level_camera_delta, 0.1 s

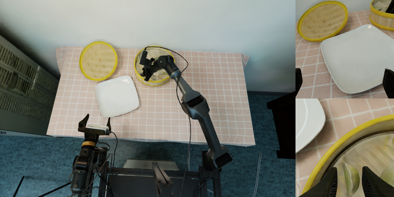R -31 861 457, -54 83 16, 26 -2 96, 30. L -250 778 155, 5 38 92, 98 15 -12, 99. Camera 917, 0 95 32, 100 0 0

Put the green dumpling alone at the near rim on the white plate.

R502508500499501499495
